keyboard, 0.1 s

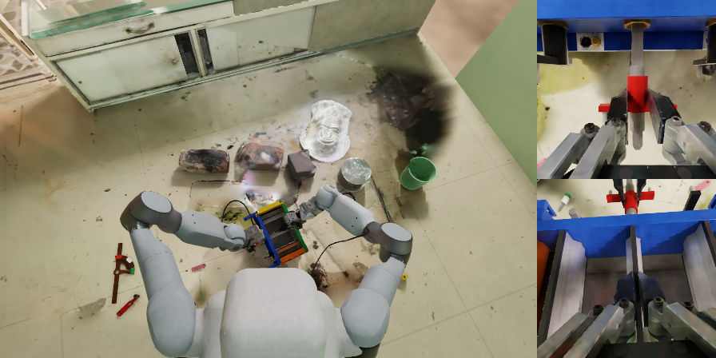R 78 1364 341, -63 71 -30, -42 1 91, 5. L -41 1389 285, 25 96 12, 42 1 -91, 19. Camera 1509, 2 91 41, 100 -2 0

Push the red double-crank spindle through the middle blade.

R> x2 L> d3 w2 x14
